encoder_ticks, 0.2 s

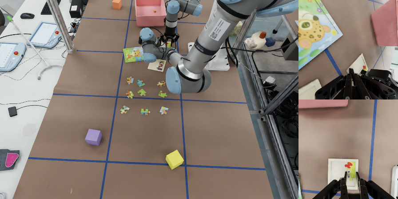R joints 15 -59 101 -88 100 166, 271 -88 18, 0 0 -100, -100 -6 0, 34. L joints -27 -135 -66 -144 -132 -59, 346 -34 19, -28 -51 -81, -38 -72 58, 5. Camera 397 1098 1017, 0 -57 -82, -100 -3 2
2221,1376,3195,1044,3188,3939,34,1737,513,1298,409,550,1377,5

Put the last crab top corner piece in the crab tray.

2223,1375,3206,1033,3189,3938,42,1737,516,1298,411,551,1377,5
